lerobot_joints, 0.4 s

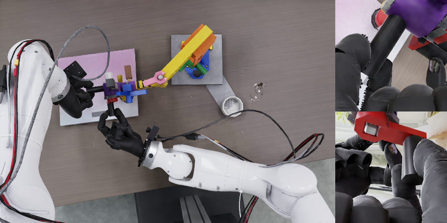R joints -56 -84 4 -70 -148 26 14, 450 201 179, 88 26 -40, -1 -83 -56, 14, tips 15 -129 192, 16 -157 188, -2 -123 118, 10 -123 107, 23 -120 99. L joints -15 -66 61 -53 135 54 74, 517 244 210, 47 -41 -78, -85 1 -52, 14, tips -15 129 193, -17 151 191, -27 122 117, -12 121 111, 6 120 104. Camera 347 50 1167, 8 -1 -100, -16 -99 0
{"right_j1.pos": -55.6, "right_j2.pos": -83.5, "right_j3.pos": 3.9, "right_j4.pos": -70.1, "right_j5.pos": -147.9, "right_j6.pos": 25.6, "right_j7.pos": 13.5, "right_grip.pos": 15, "right_thumb_x.pos": 15.4, "right_thumb_y.pos": -129.1, "right_thumb_z.pos": 191.8, "right_index_x.pos": 15.9, "right_index_y.pos": -157.0, "right_index_z.pos": 187.5, "right_middle_x.pos": -2.5, "right_middle_y.pos": -122.6, "right_middle_z.pos": 118.2, "right_ring_x.pos": 10.1, "right_ring_y.pos": -123.0, "right_ring_z.pos": 107.3, "right_little_x.pos": 23.4, "right_little_y.pos": -120.4, "right_little_z.pos": 98.9, "left_j1.pos": -15.5, "left_j2.pos": -66.4, "left_j3.pos": 61.5, "left_j4.pos": -53.5, "left_j5.pos": 135.3, "left_j6.pos": 54.1, "left_j7.pos": 74.2, "left_grip.pos": 15, "left_thumb_x.pos": -15.3, "left_thumb_y.pos": 128.8, "left_thumb_z.pos": 193.2, "left_index_x.pos": -17.1, "left_index_y.pos": 151.2, "left_index_z.pos": 191.1, "left_middle_x.pos": -27.4, "left_middle_y.pos": 122.2, "left_middle_z.pos": 116.5, "left_ring_x.pos": -11.8, "left_ring_y.pos": 120.6, "left_ring_z.pos": 111.4, "left_little_x.pos": 6.1, "left_little_y.pos": 119.5, "left_little_z.pos": 103.6}

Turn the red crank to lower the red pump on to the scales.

{"right_j1.pos": -54.5, "right_j2.pos": -86.2, "right_j3.pos": 4.3, "right_j4.pos": -70.0, "right_j5.pos": -147.8, "right_j6.pos": 22.7, "right_j7.pos": 14.7, "right_grip.pos": 0, "right_thumb_x.pos": 14.9, "right_thumb_y.pos": -129.1, "right_thumb_z.pos": 192.0, "right_index_x.pos": 15.8, "right_index_y.pos": -157.2, "right_index_z.pos": 187.6, "right_middle_x.pos": -2.5, "right_middle_y.pos": -122.6, "right_middle_z.pos": 118.2, "right_ring_x.pos": 10.1, "right_ring_y.pos": -123.0, "right_ring_z.pos": 107.3, "right_little_x.pos": 23.5, "right_little_y.pos": -120.3, "right_little_z.pos": 99.1, "left_j1.pos": -15.5, "left_j2.pos": -66.4, "left_j3.pos": 61.5, "left_j4.pos": -53.5, "left_j5.pos": 135.3, "left_j6.pos": 54.1, "left_j7.pos": 74.2, "left_grip.pos": 0, "left_thumb_x.pos": -15.5, "left_thumb_y.pos": 128.6, "left_thumb_z.pos": 193.3, "left_index_x.pos": -17.2, "left_index_y.pos": 151.5, "left_index_z.pos": 191.3, "left_middle_x.pos": -27.5, "left_middle_y.pos": 122.3, "left_middle_z.pos": 116.4, "left_ring_x.pos": -11.8, "left_ring_y.pos": 120.6, "left_ring_z.pos": 111.4, "left_little_x.pos": 6.1, "left_little_y.pos": 119.5, "left_little_z.pos": 103.6}
